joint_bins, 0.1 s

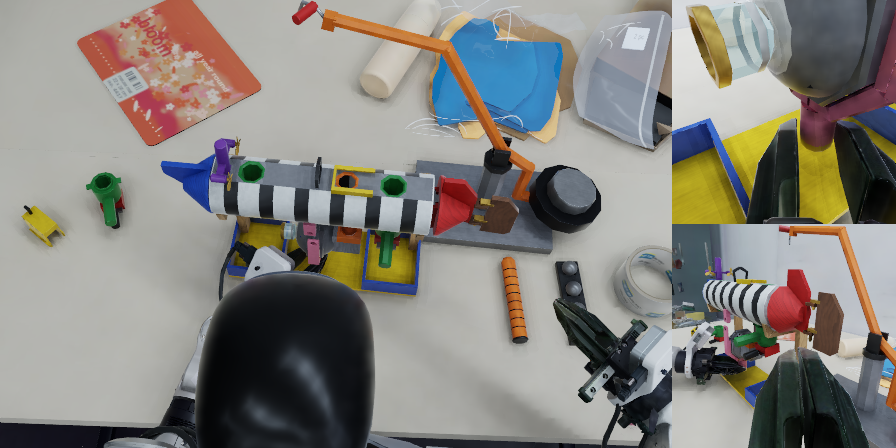R joints 23 -54 -19 2 78 -24 71, 207 -257 191, 69 70 21, 71 -70 1, 0. L joints -19 10 -12 4 -5 4 -21, 342 10 44, 78 -61 -11, -62 -79 -1, 18. Camera -101 -28 893, 50 1 -87, 3 -100 0

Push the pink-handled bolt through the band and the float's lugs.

132 122 125 126 118 125 122 0 128 128 128 129 128 127 128 14
